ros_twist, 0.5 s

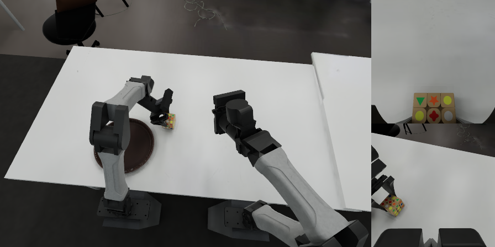R 316 -80 207, 76 32 -57, 36 -93 -4, 0. L 393 130 37, -9 -70 -71, -100 9 3, 53. Camera -22 20 820, 46 2 -89, 8 -100 2

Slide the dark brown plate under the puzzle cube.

right_twist: {linear: {x: -0.013, y: 0.133, z: -0.039}, angular: {x: 0.05, y: -0.08, z: 0.25}}
right_gripper: {position: 0.000}
left_twist: {linear: {x: 0.002, y: 0.078, z: 0.089}, angular: {x: -0.13, y: -0.22, z: 0.35}}
left_gripper: {position: 0.012}
